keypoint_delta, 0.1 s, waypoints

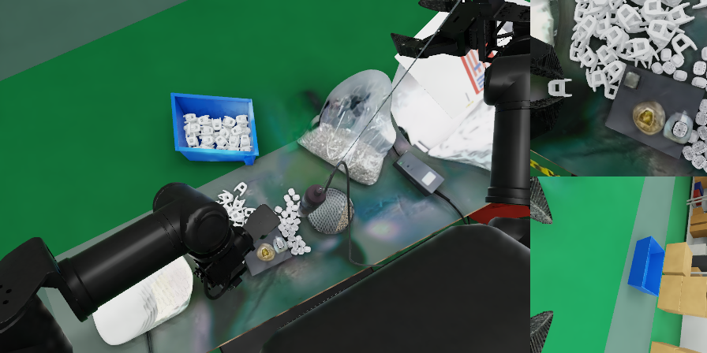R 274 744 502, -63 56 54, 65 1 76, 95. L -98 910 -13, -12 98 -13, 71 0 -71, 21. Camera 981, 0 98 22, 100 0 0

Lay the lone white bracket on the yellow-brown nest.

L524498517509501504507501482
